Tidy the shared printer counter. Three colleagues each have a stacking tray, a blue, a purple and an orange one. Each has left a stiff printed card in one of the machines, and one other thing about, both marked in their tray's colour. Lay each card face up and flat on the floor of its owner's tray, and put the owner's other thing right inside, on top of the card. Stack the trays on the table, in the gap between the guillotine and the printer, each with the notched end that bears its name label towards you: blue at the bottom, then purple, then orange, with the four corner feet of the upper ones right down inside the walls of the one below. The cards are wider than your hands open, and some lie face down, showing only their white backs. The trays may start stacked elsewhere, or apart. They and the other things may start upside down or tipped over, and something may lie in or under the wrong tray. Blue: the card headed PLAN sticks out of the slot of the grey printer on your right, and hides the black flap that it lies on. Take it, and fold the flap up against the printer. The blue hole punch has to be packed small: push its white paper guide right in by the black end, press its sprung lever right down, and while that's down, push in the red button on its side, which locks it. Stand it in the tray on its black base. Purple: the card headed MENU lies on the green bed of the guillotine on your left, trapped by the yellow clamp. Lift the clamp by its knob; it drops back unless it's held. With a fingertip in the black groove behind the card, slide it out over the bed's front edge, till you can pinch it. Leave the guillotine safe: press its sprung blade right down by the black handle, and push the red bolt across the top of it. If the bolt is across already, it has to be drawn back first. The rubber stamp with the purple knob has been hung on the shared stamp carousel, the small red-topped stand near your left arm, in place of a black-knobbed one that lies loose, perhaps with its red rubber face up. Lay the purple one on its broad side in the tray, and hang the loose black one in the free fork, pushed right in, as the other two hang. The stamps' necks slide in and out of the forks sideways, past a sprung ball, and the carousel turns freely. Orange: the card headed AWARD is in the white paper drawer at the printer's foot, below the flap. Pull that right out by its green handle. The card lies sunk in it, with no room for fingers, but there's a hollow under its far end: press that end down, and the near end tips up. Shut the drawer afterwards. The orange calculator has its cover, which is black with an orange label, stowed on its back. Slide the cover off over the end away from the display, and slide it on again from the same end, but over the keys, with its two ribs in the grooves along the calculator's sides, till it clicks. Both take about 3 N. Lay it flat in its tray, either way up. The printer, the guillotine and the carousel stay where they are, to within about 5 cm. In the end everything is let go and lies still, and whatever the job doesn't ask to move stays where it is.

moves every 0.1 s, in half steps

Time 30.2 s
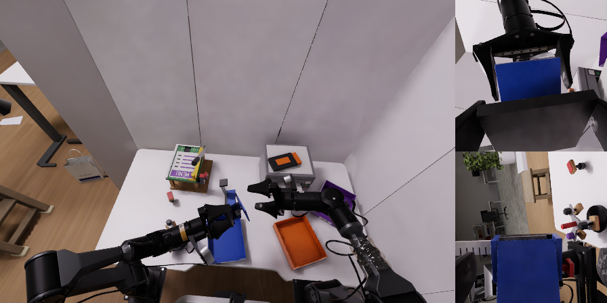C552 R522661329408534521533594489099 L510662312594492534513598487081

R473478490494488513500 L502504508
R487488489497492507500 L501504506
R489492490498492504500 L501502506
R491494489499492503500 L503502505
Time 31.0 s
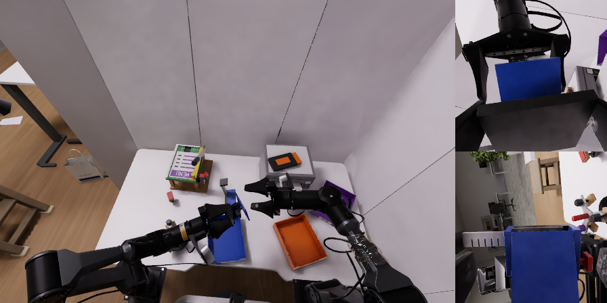C552 R518658328406529516528595488099 L510663312593493535513598486081

hold
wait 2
R480510502
R460520503499498498500
R449528507
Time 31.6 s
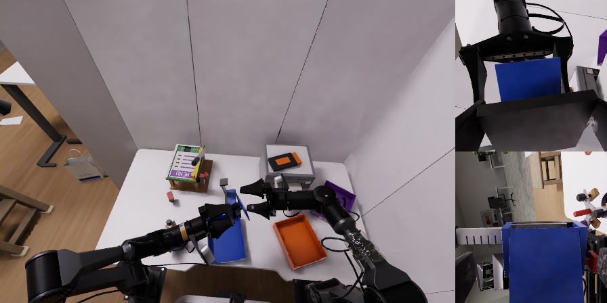C552 R514659327405529512528595489099 L510663312593493535513598486081

R449532512
R459526513
R469520511
R484516508
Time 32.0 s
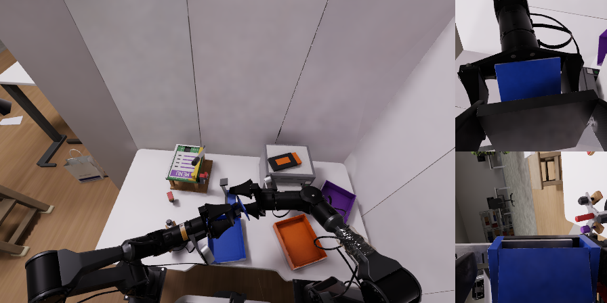C552 R507662328405529513528595489099 L510663312593493535513598486081

R494512506
R501508506
R503508505
R503508505
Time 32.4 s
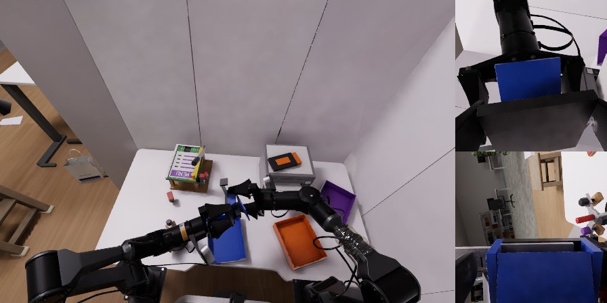C552 R506662328405529514528595489099 L510663312593493535513598486081

R502508503
R501506502497502499460
R501504502498502501460
R500502500498500501460
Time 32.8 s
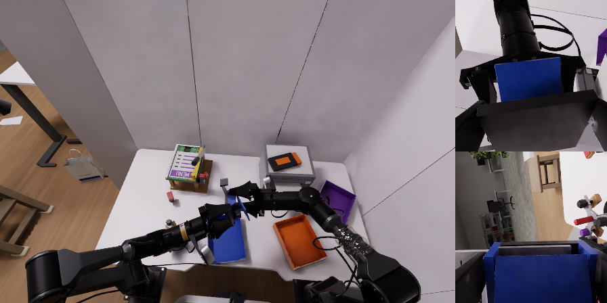C552 R506663329406530515528595488080 L510663312593493535512598486081

R500502500500500500460
R500500500500500500460
R500500500500500500460
hold
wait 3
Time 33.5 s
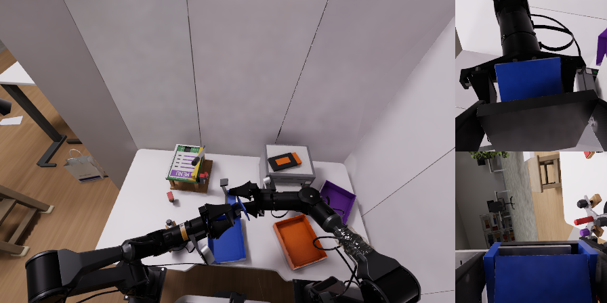C552 R506663329406530515528595488080 L510663312593493535512598486081

L500498500502500499520
L500498500502500499520
L500498500500500500516
R500494500 L500508500
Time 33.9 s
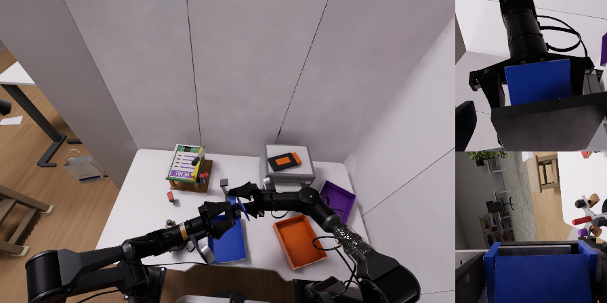C552 R506664329406530515529595487080 L510662312593491535514598487099

R500494500 L500508500
R500494500 L500508500
R500494500 L498508501
R500494500 L471512490
R500494500 L443514478
R500496500 L433516473
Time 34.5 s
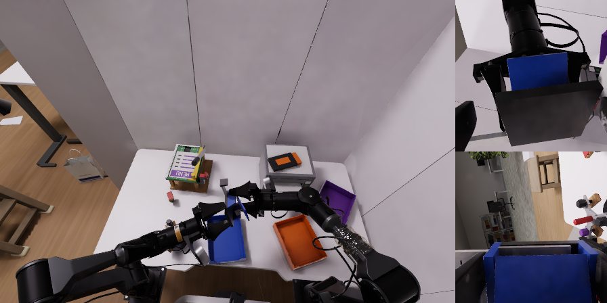C552 R506664329406530515528595487080 L506662312593492536514598486100

L439518471
L465520481
L484524489497502507500
R512522493518492487490 L495520496497500507500
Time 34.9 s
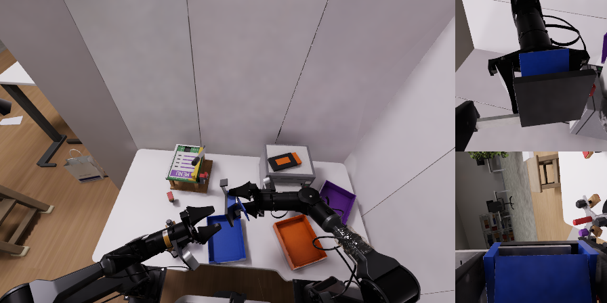C552 R506664329406530515529595488080 L498661308593489535516598488100

R522546487537484473490 L498520497497500507500
R542574480559470455490 L499520498499500505500
R557590478572462445490 L498520501499500505500
R566596482576452441490 L499514498
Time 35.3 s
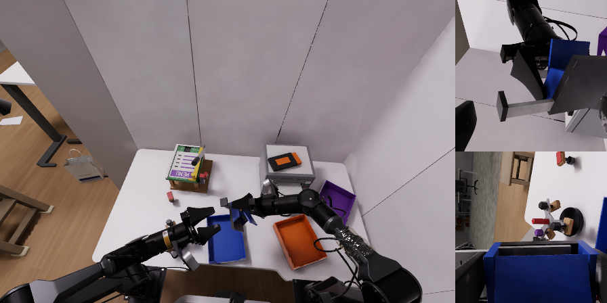C552 R512675325413548511549583525080 L498663308593492535514598487100

R567598483576444441490 L501506497
R564596490570436442490
R560598495566430442490
R551600504557424443490
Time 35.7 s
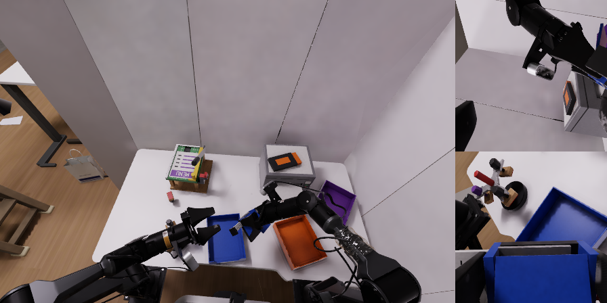C552 R521691322430571506552546572080 L498663308593492535513598487100

R542602512552420443490
R528598520547414446490
R520598525544410448490
R512596532540406453490
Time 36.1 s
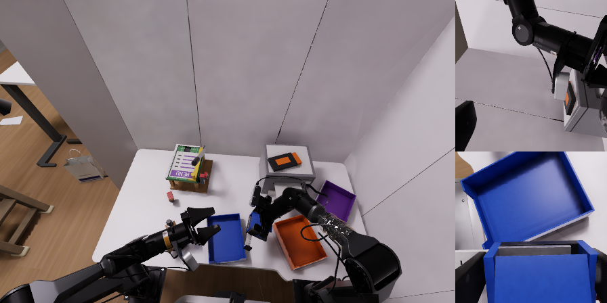C552 R526708323453588495517515597080 L498663308593492535513598487100

R511596538536404455490
R508594537532404460490 L516520516496496521460
R505592536527408463490 L533542532493490539460
R505588527520434474490 L546568533490490562460
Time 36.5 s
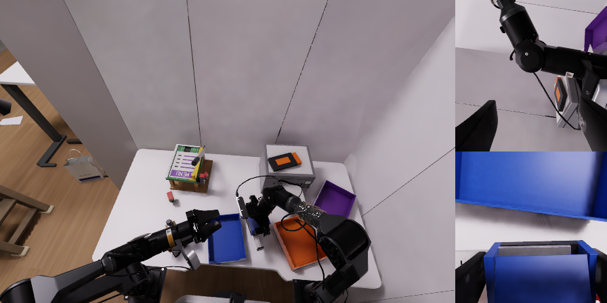C552 R528724327478597490467503594080 L501667310593504537501599486058

R503584521514460485490 L548588530489492579460
R501574513508482493490 L543598514488494586472
R501568506505492497490 L539604503491496589490
R503554501 L535608493494500592500
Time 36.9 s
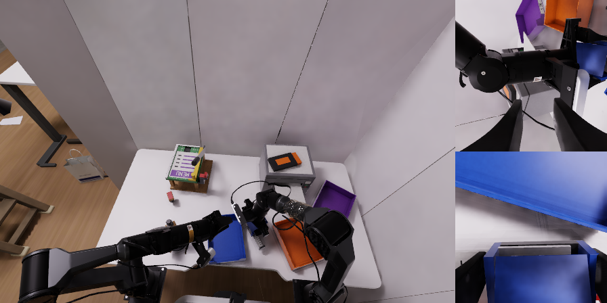C552 R528736329483598491456501590080 L508684312579548537457588480024

R503544498 L534608487496500591500
R502528499 L535612481501502592500
R501516497 L533612478503502591500
R502508496 L536614478510502592500
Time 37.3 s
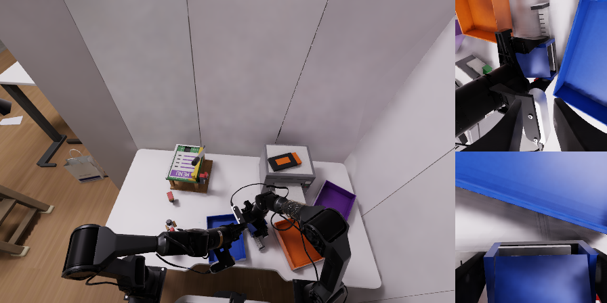C552 R528739330483598492455500589080 L514704309546581536418554481024

R502506496 L536616478515504591500
R501506495 L536614478525502585500
R501506495 L533610481535502582500
R502506496500502500521 L521584485535500563500
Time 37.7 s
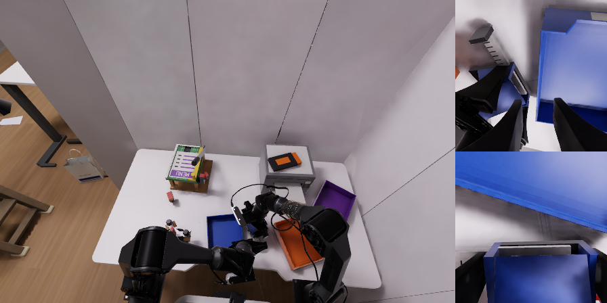C552 R529740329483598492455500589081 L520724305506588547402514488024

R501504497500502500521 L513562490532500546500
R499502498500500500516 L502530496523498526500
L498508501513498513500
L498498504506498506500
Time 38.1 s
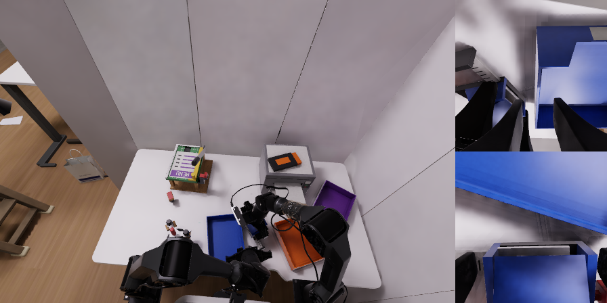C552 R528740329483598492455499589099 L521730304494583555401501488024

L498496504505500504500
L497496502
L495498503
L497498502
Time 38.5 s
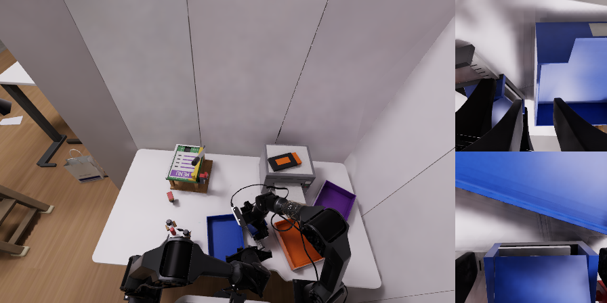C552 R528740329483598492455500589099 L521730305493582556401500488024

hold
hold
hold
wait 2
R505472501
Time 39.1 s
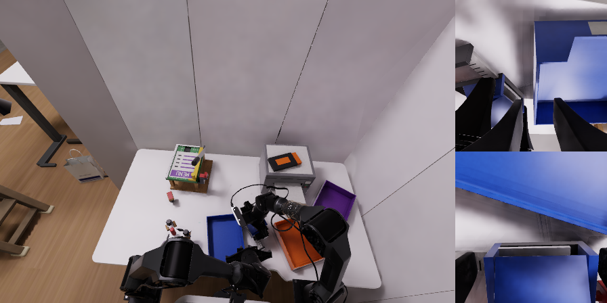C552 R528740329483598492455500589099 L520730305493582557401499488024

R508442502
R517404509500508500500
R525380515503516501500
R555384526504554500500 L498520513
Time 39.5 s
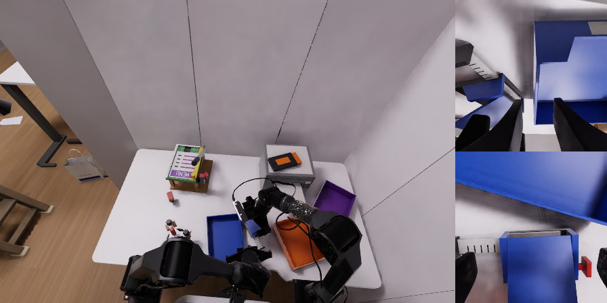C552 R530726330481598493461499592099 L520730305493582557401499488024

R581398533505588501500 L498538524
R598414535503612505500 L496552533500502500500
R605424528502620508500 L494558536499504498500
R607432515502622511500 L495548531
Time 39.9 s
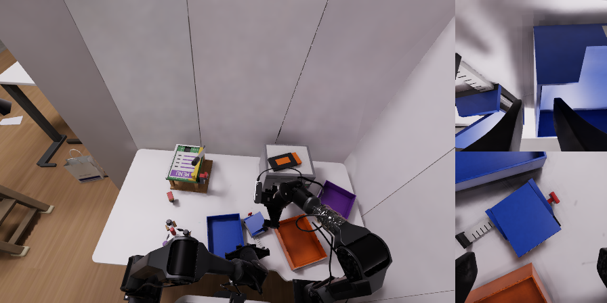C552 R543711335478597508520497598099 L520737309493581558401498490024

R606434509503622512500 L498538524
R606438502505622516460 L501524513
R605440496504622519460 L500514507
R602444488506622522460 L498508501
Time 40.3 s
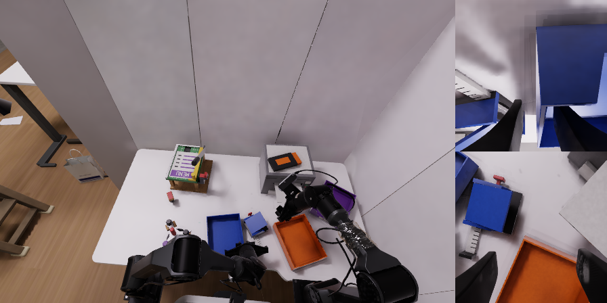C552 R558701337480595525578501562058 L520740312494581558400499490024

R600446484507620524460 L498506501
R598450477509620527460 L497506502
R595454471510618529466 L497506502
R591456465514618531482 L498506501
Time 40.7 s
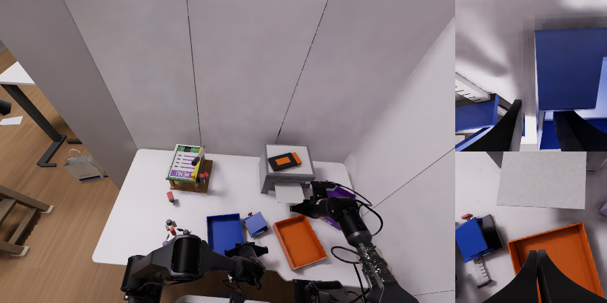C552 R573692334487590541599514500000 L520740312494581558400499491024

R588458459515616533500
R583462455518614534500
R579466453519610535500
R564474459517590529500
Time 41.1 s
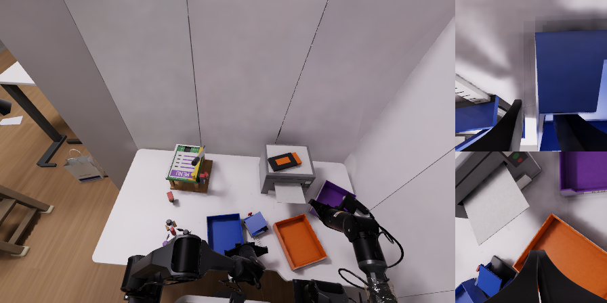C552 R586686328500585553575536444000 L520741312494582557400500491024

R551480468513570522500
R533488481509540511500
R520494490504520502500
R513496495501506497500
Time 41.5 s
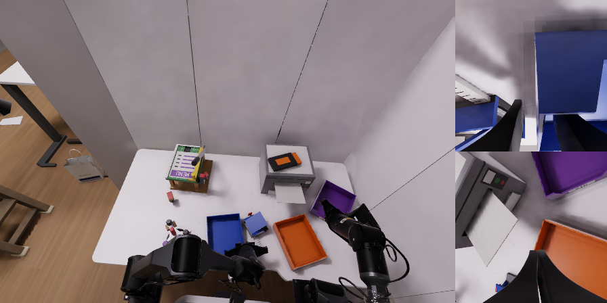C552 R590685325505582556557544430000 L520741312494582557400500491024

R511496496
R510496497
R510496497
R508496498
